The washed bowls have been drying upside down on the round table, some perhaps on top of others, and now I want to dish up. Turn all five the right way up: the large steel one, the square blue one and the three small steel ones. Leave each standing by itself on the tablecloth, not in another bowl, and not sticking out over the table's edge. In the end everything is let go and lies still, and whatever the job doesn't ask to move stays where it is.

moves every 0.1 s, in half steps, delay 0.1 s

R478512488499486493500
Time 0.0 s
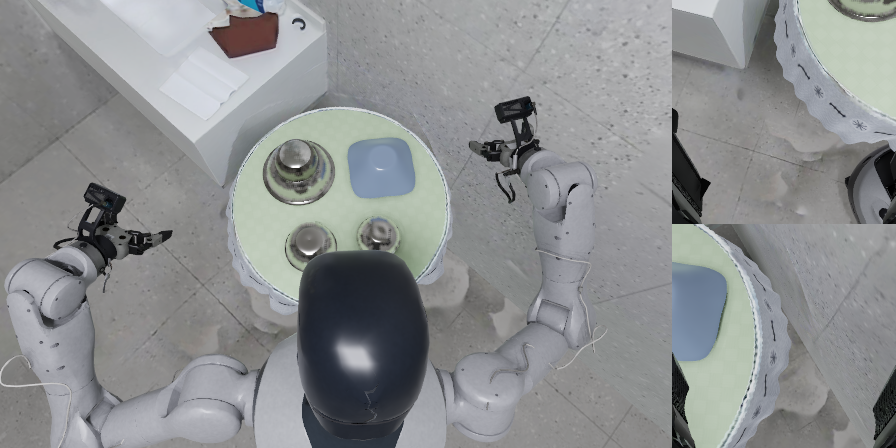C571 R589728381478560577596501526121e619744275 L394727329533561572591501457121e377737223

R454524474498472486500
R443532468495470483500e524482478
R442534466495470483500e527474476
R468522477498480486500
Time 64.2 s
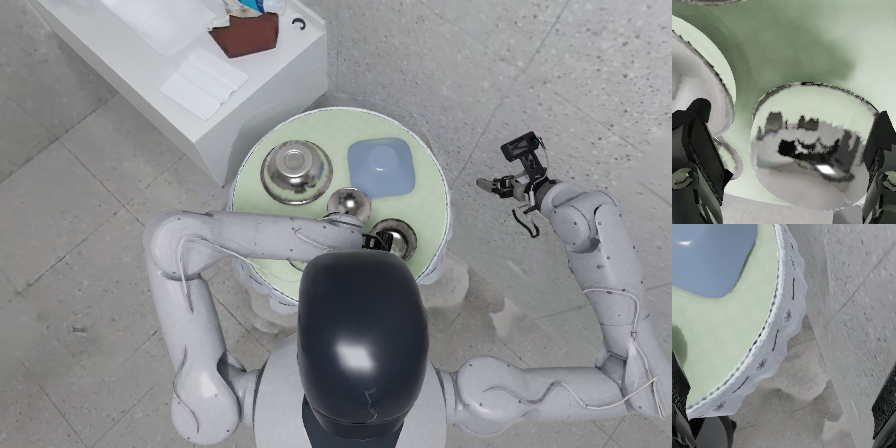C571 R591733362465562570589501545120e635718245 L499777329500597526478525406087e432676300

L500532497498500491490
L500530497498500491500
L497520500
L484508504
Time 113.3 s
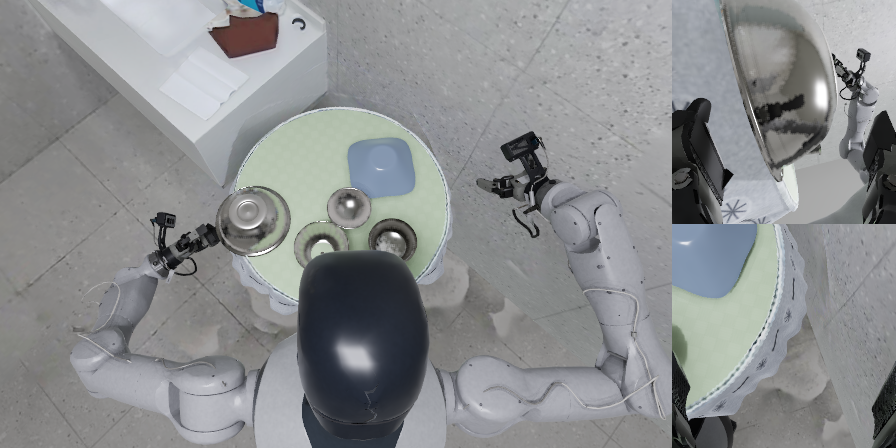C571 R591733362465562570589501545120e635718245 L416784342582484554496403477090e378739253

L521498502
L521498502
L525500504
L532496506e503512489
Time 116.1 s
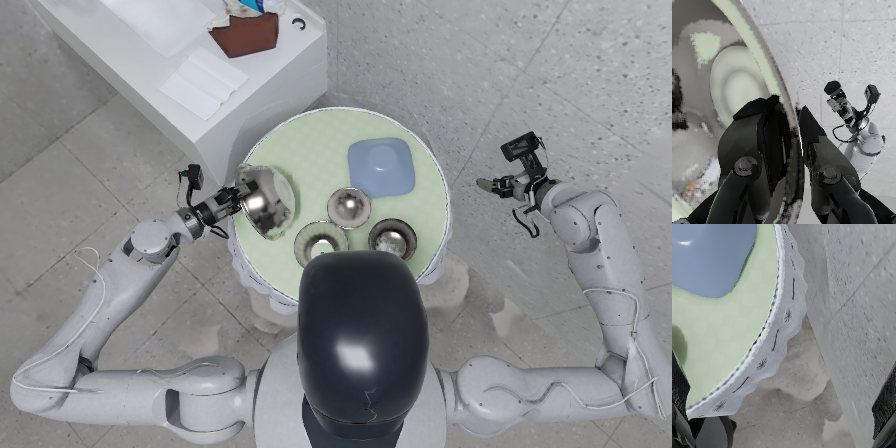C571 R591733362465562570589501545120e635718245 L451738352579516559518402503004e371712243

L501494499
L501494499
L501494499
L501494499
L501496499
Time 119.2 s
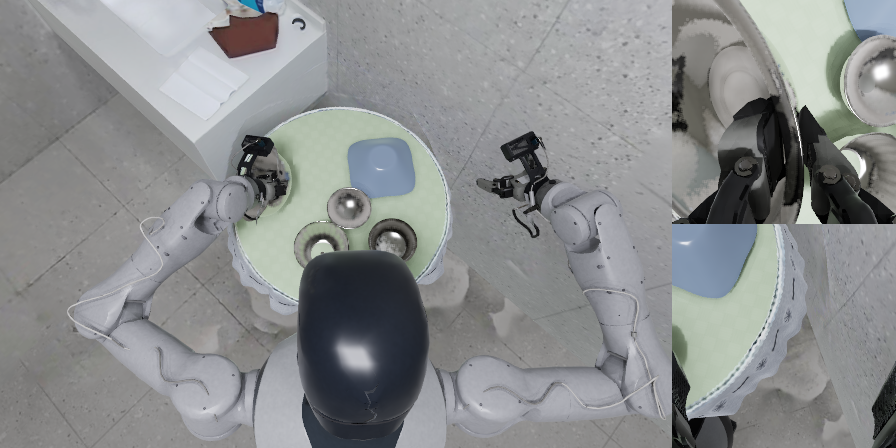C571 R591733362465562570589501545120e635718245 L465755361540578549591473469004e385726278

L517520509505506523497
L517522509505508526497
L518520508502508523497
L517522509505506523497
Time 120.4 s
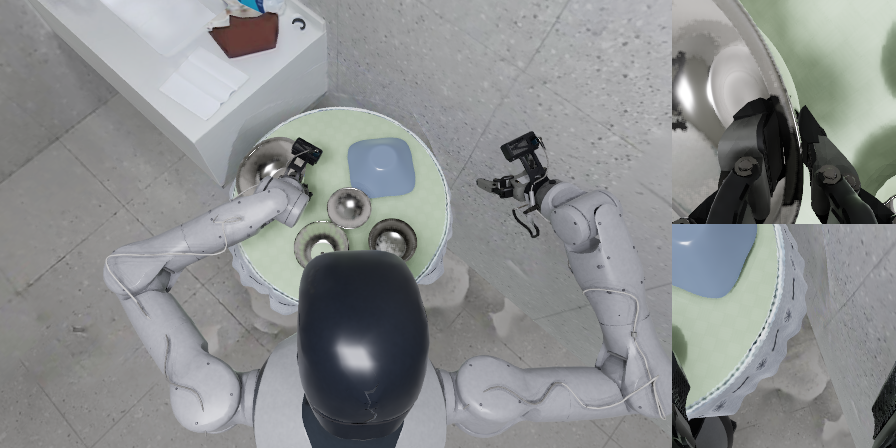C571 R591733362465562570589501545120e635718245 L472767366505585553586523455004e400716296

L508526506505506523497
L507522505505506520497e530470521
L507520505503506519497e529466517
L504516507505504517497
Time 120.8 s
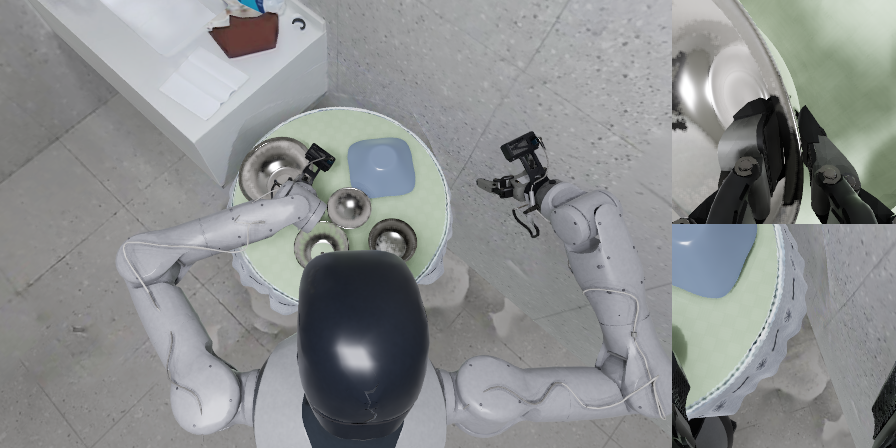C571 R591733362465562570589501545120e635718245 L474772366495584555580537452004e406713300

L503510506504502510497
L501512501501500507497
L500514503501500507497e514480506
L503516503e514478506
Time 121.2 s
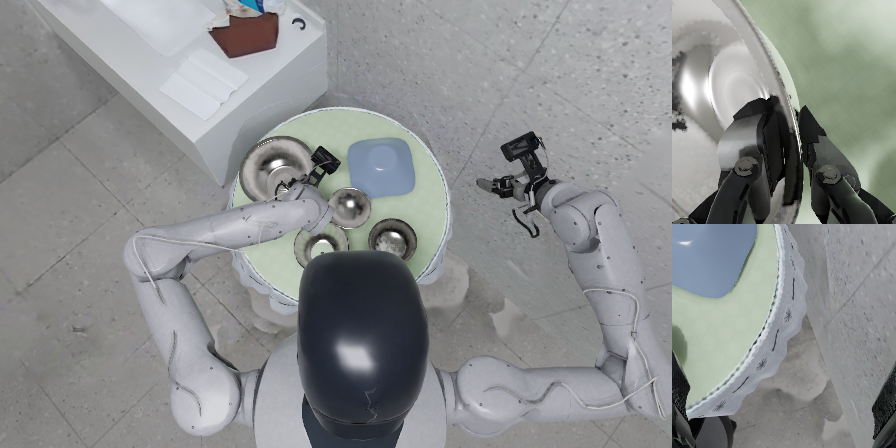C571 R591733362465562570589501545120e635718245 L475774367490582556576543451004e410711302

L500510506503502506497
L498510504503502506497
L500512503
L500512503501500504497
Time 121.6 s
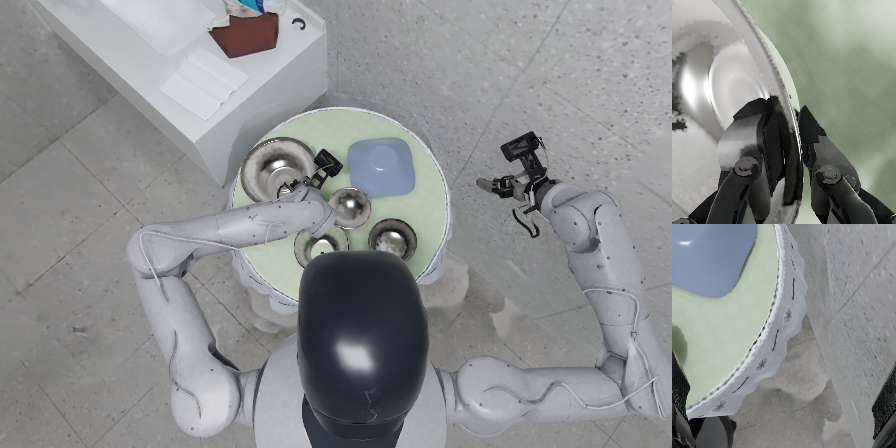C571 R591733362465562570589501545120e635718245 L475776367488582557574546450004e412708303

L501512501e514486506
L501514501501500504497e514484506
L500508506503500506497
L500510503503500506497
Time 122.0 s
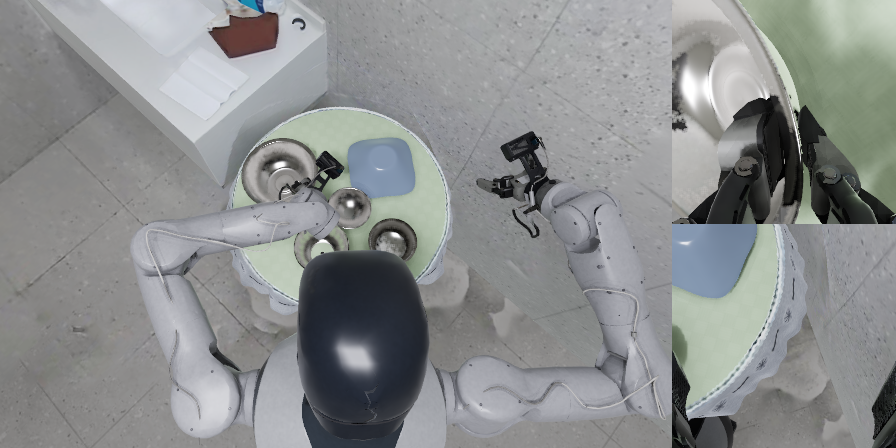C571 R591733362465562570589501545120e635718245 L475779367486581557572547450004e414707304

L500510503
L500510503501502504497
L500510503
L501512501501502504497
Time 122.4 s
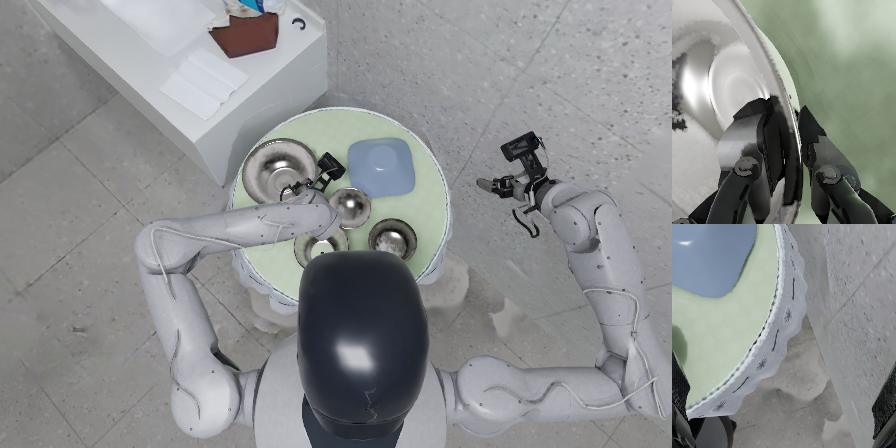C571 R591733362465562570589501545120e635718245 L475780367484580558571550450004e415706305

L501508501e511492503
L500506500e507492502
hold
hold
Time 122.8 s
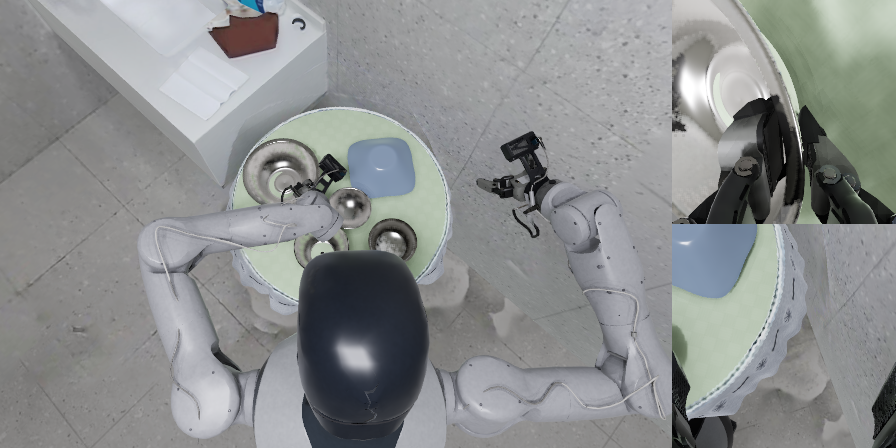C571 R591733362465562570589501545120e635718245 L475781367484580558570551449004e416706305

hold
L499502501500498500518
L499502501500498500518
L500502500500500500514
hold
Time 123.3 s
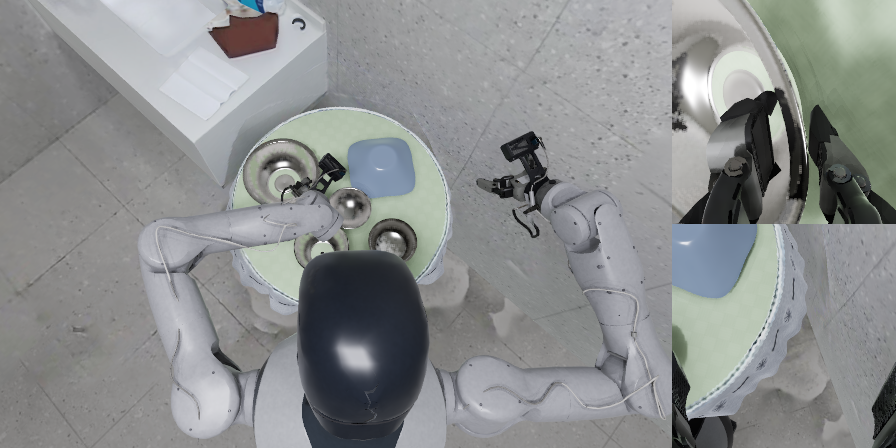C571 R591733362465562570589501545120e635718245 L475781368483580558570551450019e416706305

hold
hold
hold
L501498499500500500519
L503496497500500500519
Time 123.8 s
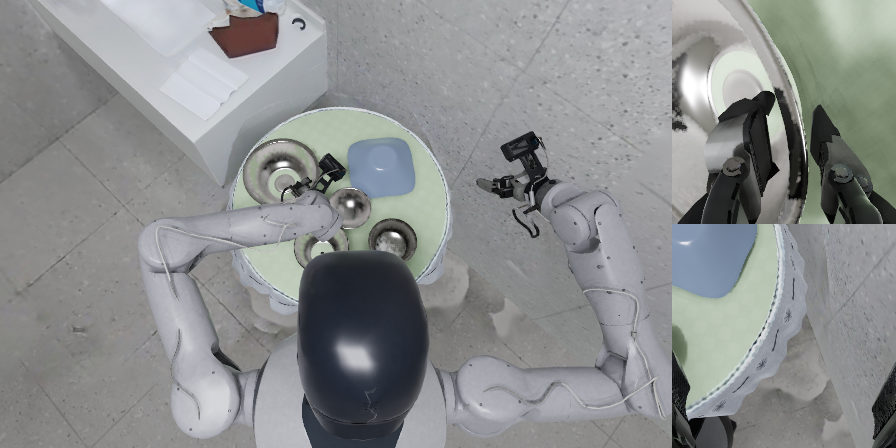C571 R591733362465562570589501545120e635718245 L475781368483580558570551450024e417705305

L520462487500500500516
L536426478501500499507
L536416486504502499511
L520428492503500500509
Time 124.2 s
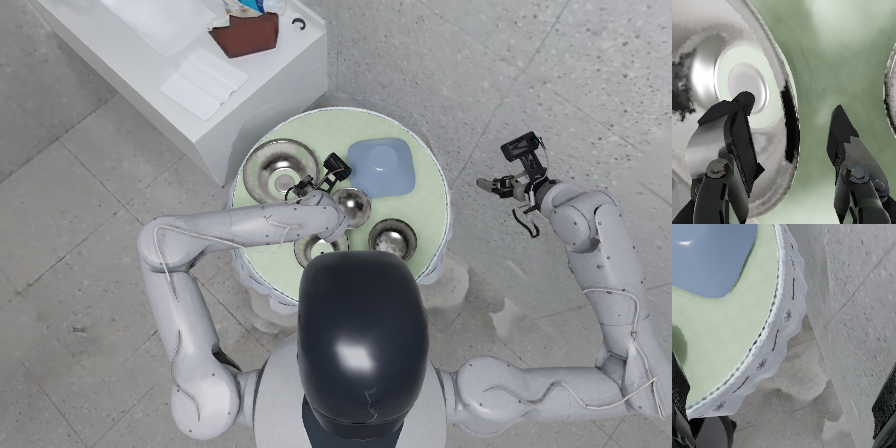C571 R591733362465562570589501545120e635718245 L479773364483580558570551450045e418701305

L513434494500500500514e510444491
L516432494501502499510e510440488
L507454502503502500505
L501484501
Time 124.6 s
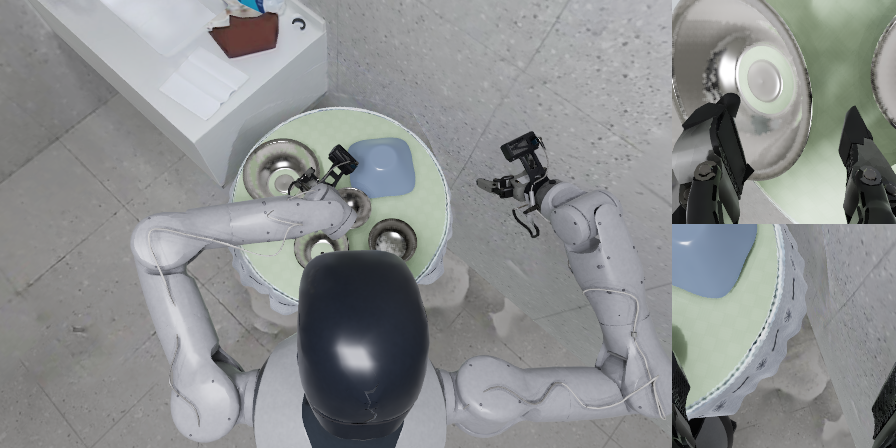C571 R591733362465562570589501545120e635718245 L482761363484580558570551450059e420692304

hold
hold
hold
R490504507 L489494497502498496511
R481508512500500497500 L479490495502498493511
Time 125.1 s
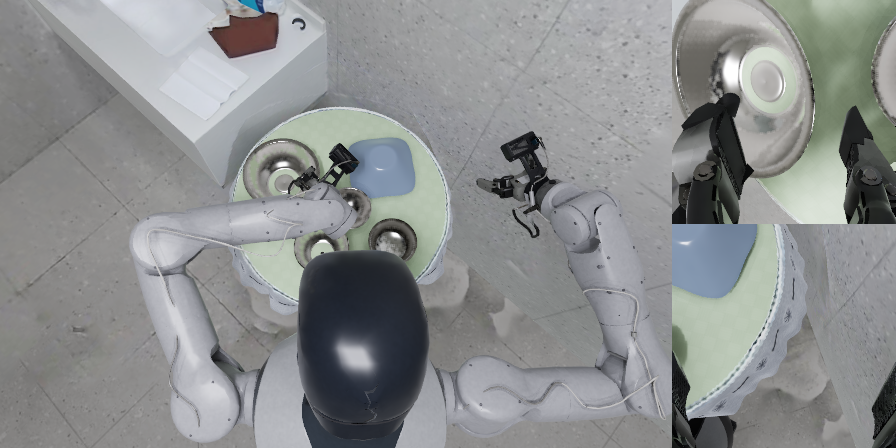C571 R591733362465562570589501545120e635718245 L482760363484580558570551449060e420691303

R474512516 L473488495503496492507
R472512514499498496500 L473488495505496490500e466484480
R472512514 L473488495503498492500e466482477
R471510516499498496500 L469486496505498493500
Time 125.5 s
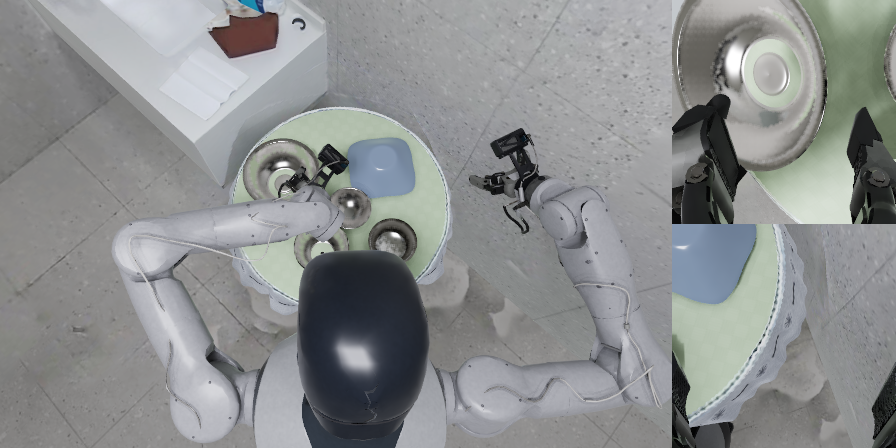C571 R587735365467563570590498544120e634720250 L477758361488580559574547452070e413690300

R471512516 L471488494503498492500
R472510514 L475492493503498492500
R477510513500498497500 L476490495503498492509
R475510514 L475488493502498493509
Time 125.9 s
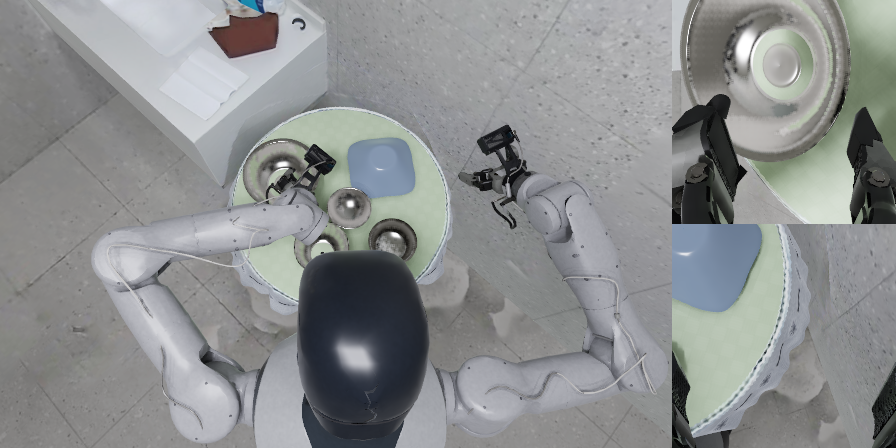C571 R582737368467564569589496545120e633722255 L471757360491579561577544454071e405690296

R474510516497500497500 L473488495502498493506
R474512516 L473488495503498492500
R472510517500498497500 L472488493503498492500
R474512516 L472488493502498493500
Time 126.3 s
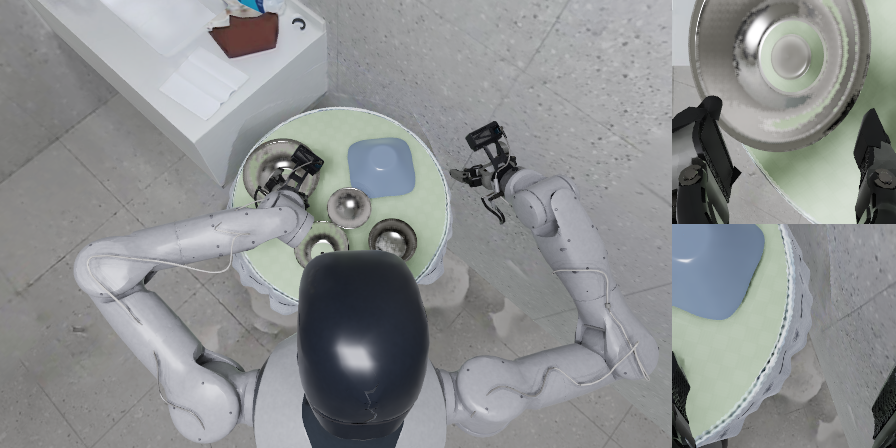C571 R577739371469565569589495545120e632724260 L466755359494578562580541455078e399691291

R474510516500498497500 L473488495502498493500
R477510513 L478488496503498494500
R475510514499500499500 L476488495503498494508
R475510514497500497500 L475488493503500492508
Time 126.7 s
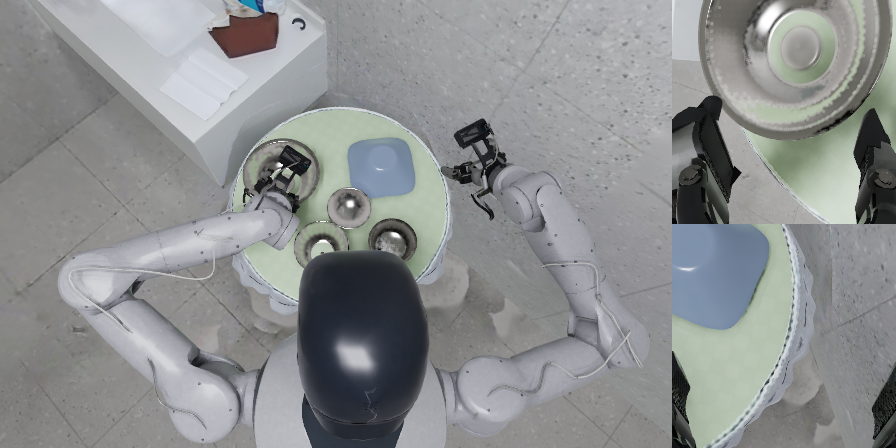C571 R573741374469566569589493546120e630725265 L461753358496578562582539457078e393692287

R472510514 L473488495503498492505
R474510516500498497500 L472488493502498493500
R474512516 L475490493502498493500
R474512516500500497500 L473488495503498494500
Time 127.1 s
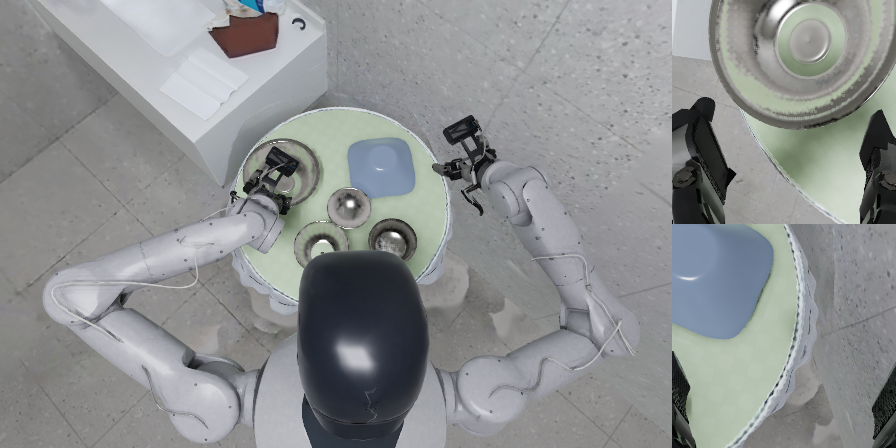C571 R568743377471567569588492546120e627726270 L456751356500577564584535458086e387694280

R474510516 L473488492503498494500
R474510513499500499500 L475488493503498494500
R477510513497500497500 L476488495502498493508
R475510514 L475488496502498493508
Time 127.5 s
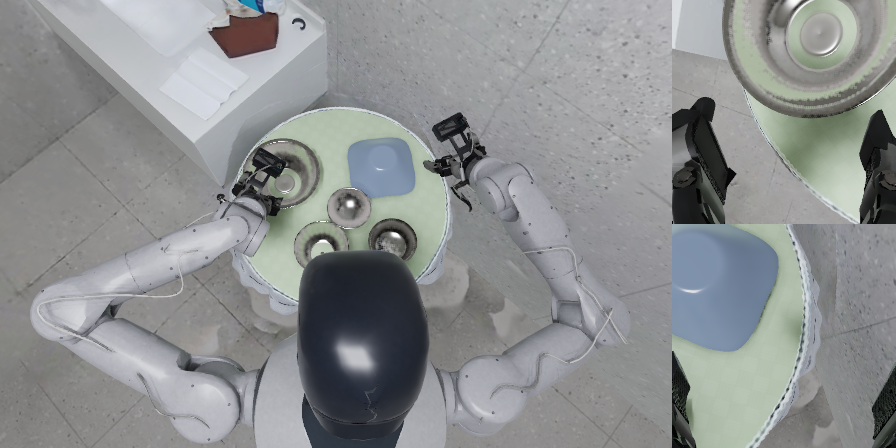C571 R564745380472567569589490545120e624728275 L451750355502576565586532460087e382696274

R474510516500498497500 L472486496505498493505
R474512516 L472486493505498493500
R474510516500500497500 L472488493502498493500
R474510516 L473488495502498493500
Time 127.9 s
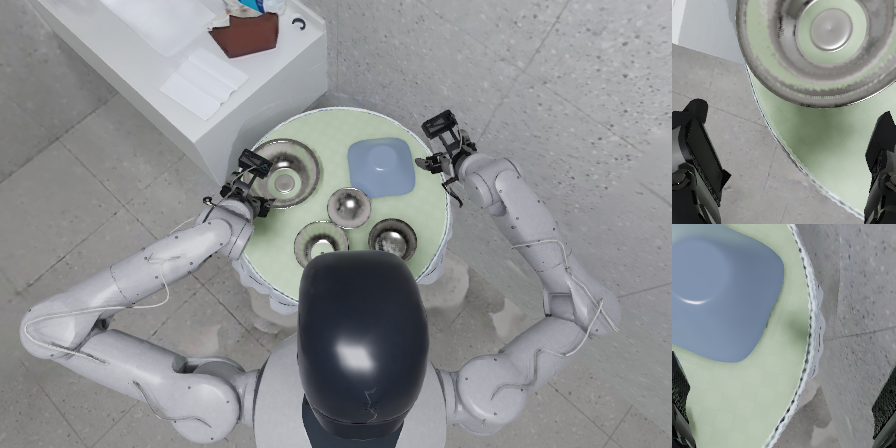C571 R559747383473568568588489546120e621728279 L445748354505575566587529461093e378698267

R472510514500498497500 L473486495503498494500
R475510514 L476488495503498494500
R475510514499498499500 L476488495505498493509
R477510516497500497500 L473488495503498492509
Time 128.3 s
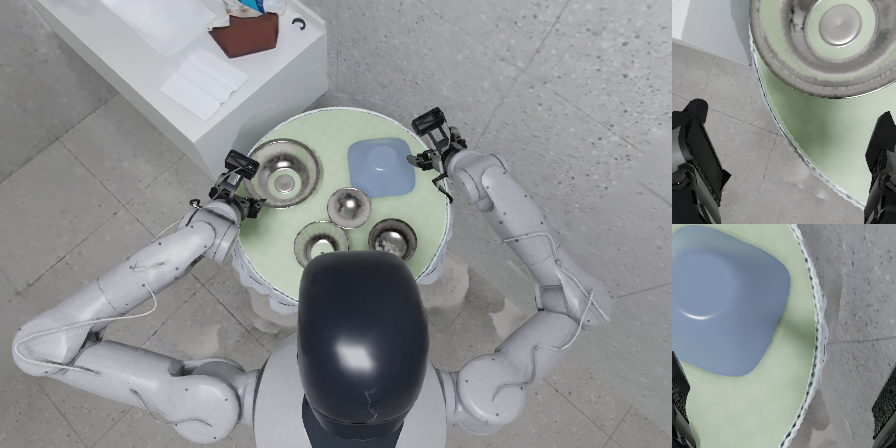C571 R554749386474568568588487546120e618729283 L440746352507574567589526462094e375701261

R474510516 L472488493502498493505
R472510514500500497500 L472486493503498494500
R474510516 L473486495503498494500
R474510516500498497500 L473488495503498492500
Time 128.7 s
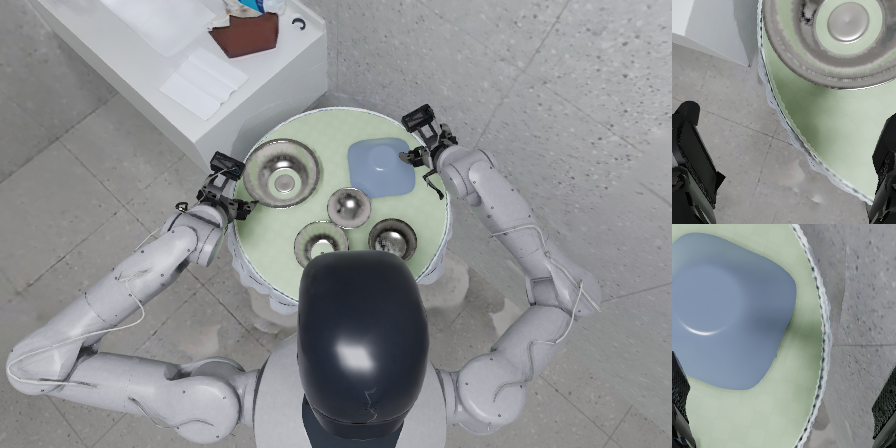C571 R550751390476569568588486546120e614730288 L435744351510573568590522463101e373703253

R474510516 L471488494503498492500
R475510514500498497500 L473488495503498494500
R475508514 L475486496503498494509
R474508516500500497500 L475486493503498494509
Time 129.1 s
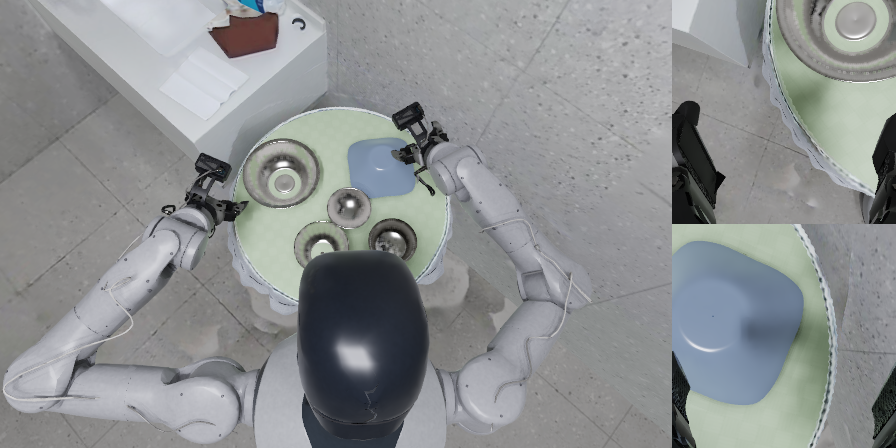C571 R545753393476570568587484547120e610730291 L430742350513571569592518464102e371706247

R474510516 L471488494503496492506
R474510516499500496500 L471488494503496492500
R474510516 L471488494505496493500
R474508516e471508519 L472486496505498493500
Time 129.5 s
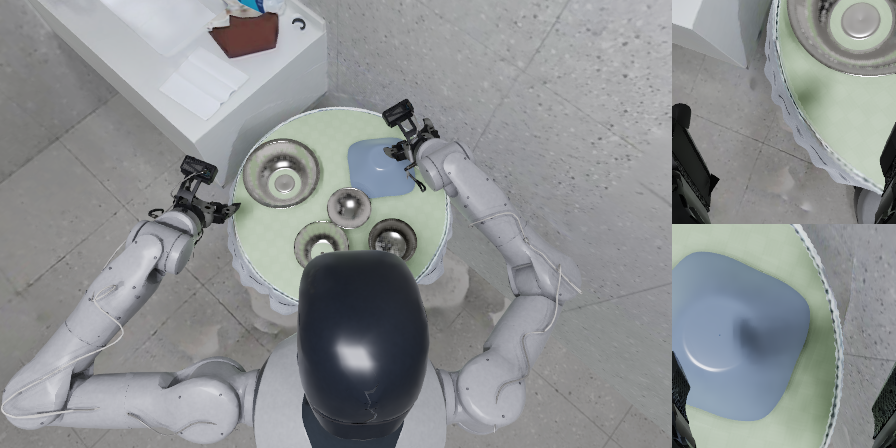C571 R541755396478571567587483546120e606730295 L425741348515569570593514466109e371709240

R474510516500498497500 L471486494502498493500
R474512513 L470486497502496493500
R475510512499500499500 L472488496503496492511
R475510514499500496500 L472488496503498492511
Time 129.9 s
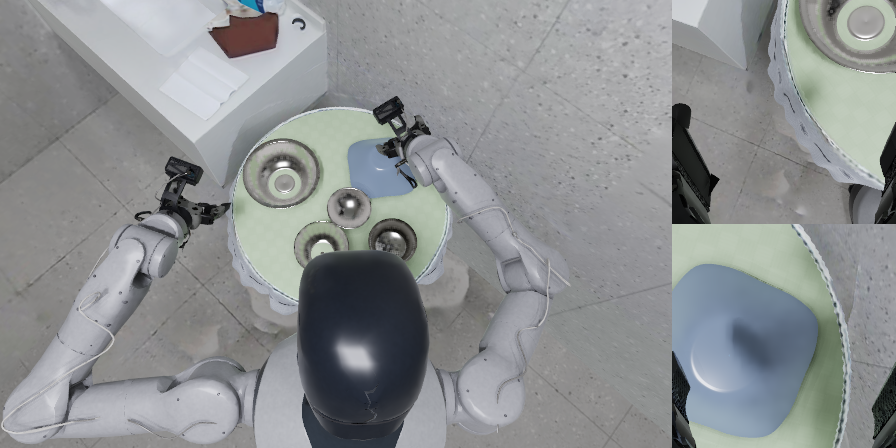C571 R536757399479571567586482547120e601731298 L420739347518568571594510467111e371711235

R474510516 L469488496503496492507e503500468
R472510514 L469486496503496492500e503498468
R474510516500498497500 L468494491502496493500
R474510516 L468490494503496492500
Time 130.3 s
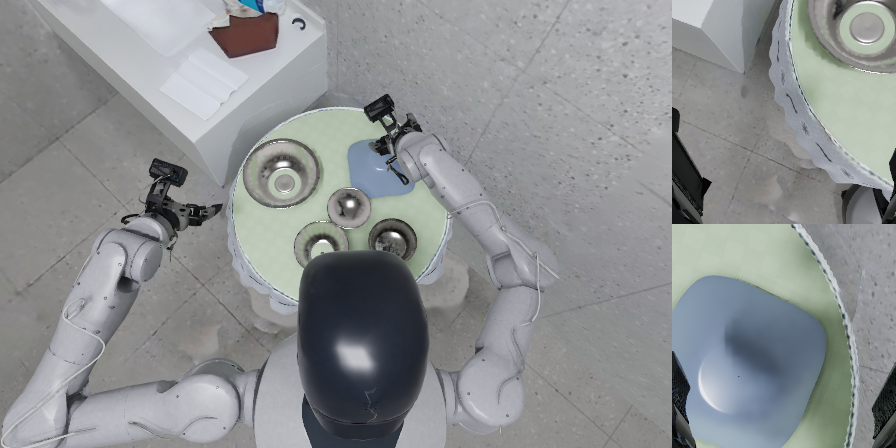C571 R532759402480572567586480547120e596731301 L415736346521565573595506468120e371712229

R474510516500500497500 L469490493503496492500
R475508514 L471490494503496492500
R477506513500500497500 L482492498
R480506513499500496500 L492496500
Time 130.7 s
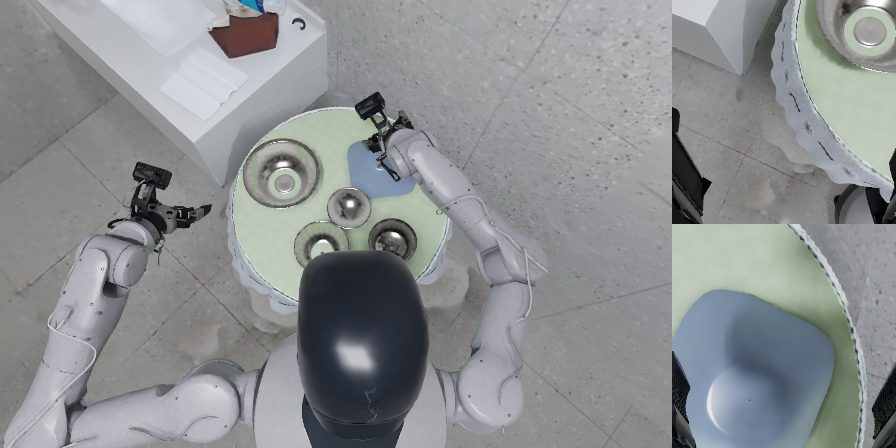C571 R527761405481572567586479547120e590730303 L410735344523563574595501470120e372713225

R481506512
R481504509
R485506508500498497500
R485504508
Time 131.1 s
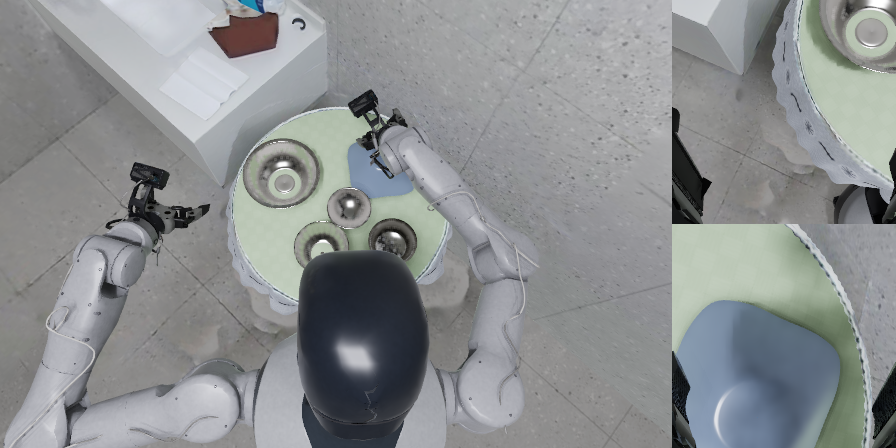C571 R524762407483573566585478547120e586730305 L409735344523563575595501470120e372713224

R488504508
R488502508
R490504507500500497500
R490502507
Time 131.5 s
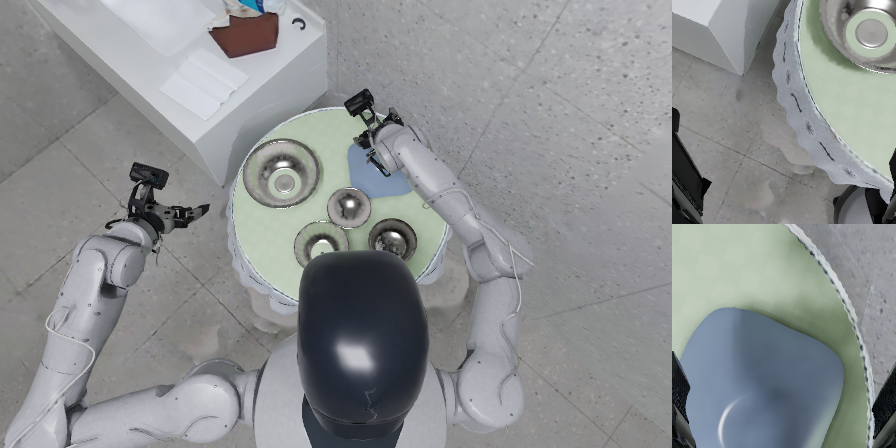C571 R522763408483573566585477547120e583730306 L409735344523562575596501470120e372713224

R488502505
R491502505
R491504505500498497500
R491502505
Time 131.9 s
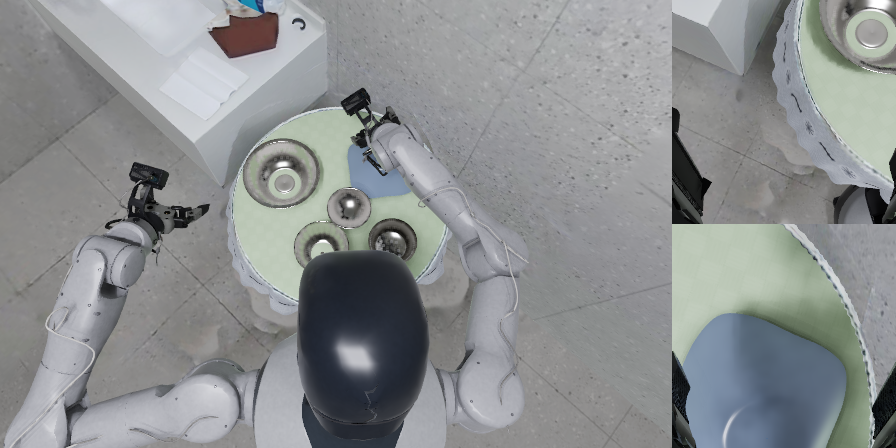C571 R521763409484573566585476548120e581729307 L409735344523562575596501470120e372713224

R488502505
R490502507
R490504507
R491502505500500497500
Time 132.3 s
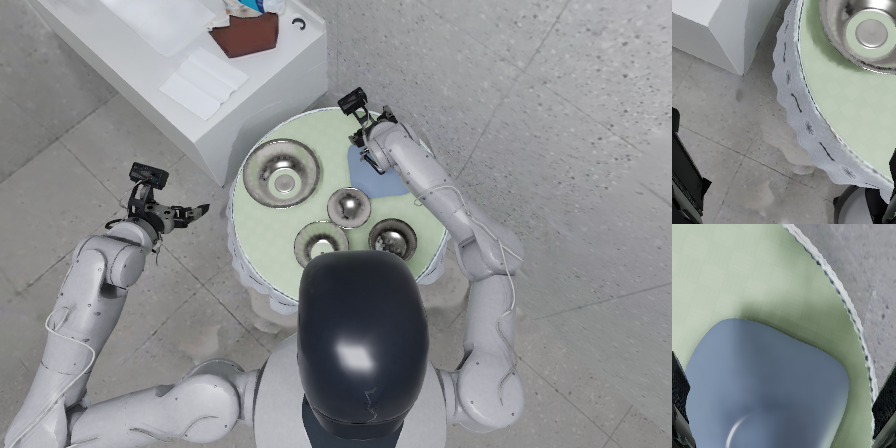C571 R519764411484574566584476548120e579729307 L409735344523562575596501470120e372713224

R493500504
R496500501
hold
hold
